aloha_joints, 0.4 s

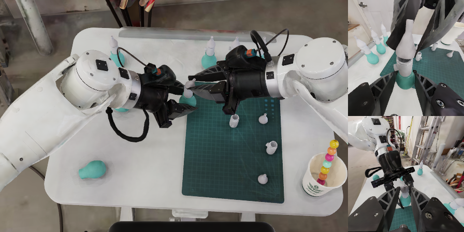R joints -43 -42 33 -91 43 19 44, 475 -7 146, 20 87 -45, 97 -24 -3, 20. L joints 47 -53 -33 -85 -28 26 -42, 478 1 66, 22 -73 -64, -96 -26 -3, 37. Camera 0 0 855, 49 4 -87, 3 -100 -2
[0.826, -0.928, -0.576, -1.490, -0.493, 0.455, -0.725, 0.44, -0.746, -0.729, 0.569, -1.583, 0.750, 0.334, 0.773, 0.23]

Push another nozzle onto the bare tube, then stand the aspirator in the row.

[0.827, -0.929, -0.577, -1.490, -0.493, 0.455, -0.726, 0.00, -0.708, -0.746, 0.554, -1.603, 0.726, 0.428, 0.757, 0.00]
